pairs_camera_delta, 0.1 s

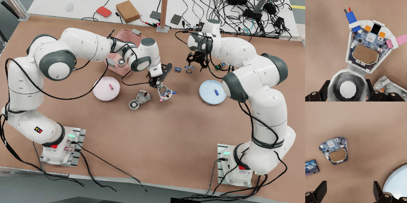R 294 -231 1246, -9 58 81, 89 42 -20, 83. L 35 -121 1176, 17 49 86, -51 79 -35, 66. Camera 1122, 2 -41 -91

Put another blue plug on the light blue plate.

R: position x=-13 y=+91 z=-59 rotation rx=-0.2 ry=+10.7 rz=+26.7 grip=-3 | L: position x=+42 y=+22 z=+44 rotation rx=-1.8 ry=+5.4 rz=+10.0 grip=-40
